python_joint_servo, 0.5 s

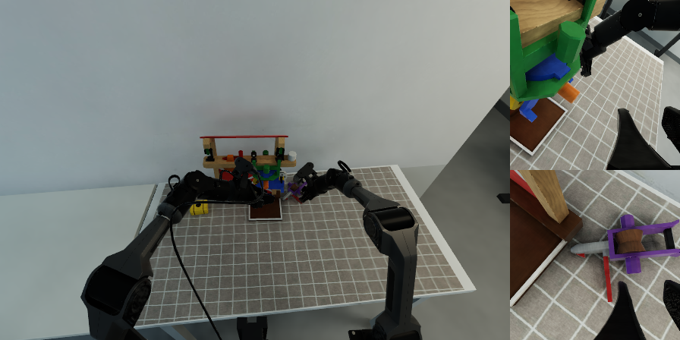R joints 10 123 -89 20 31 -45, 513 -193 64, 48 22 -85, 62 -77 16, 29. L joints -23 96 -86 -53 55 41, 350 -16 268, 20 -81 -55, -80 -46 39, 34. Camera -101 43 889, 67 -4 -75, -6 -100 0
right.servo_j([0.181, 2.141, -1.558, 0.347, 0.541, -0.783])
right.gripper.move(0.029)
left.servo_j([-0.397, 1.681, -1.494, -0.929, 0.953, 0.713])
left.gripper.move(0.034)

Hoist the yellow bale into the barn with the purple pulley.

right.servo_j([0.189, 2.195, -1.589, 0.337, 0.520, -0.781])
right.gripper.move(0.028)
left.gripper.move(0.033)
